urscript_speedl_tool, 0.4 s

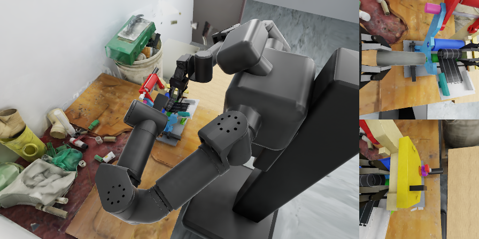R -28 861 753, -24 96 -14, 89 16 -43, 25. L -108 834 519, 4 93 35, 91 11 -40, 33. Camera 1028, 0 82 58, 100 0 0

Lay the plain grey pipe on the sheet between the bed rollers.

speedl(in_tool([0.000, 0.000, 0.000, 0.00, 0.00, 0.00]), a=5) # right
rq_move(197) # right
speedl(in_tool([0.051, -0.015, 0.026, -0.11, -0.05, -0.08]), a=5) # left
rq_move(255) # left
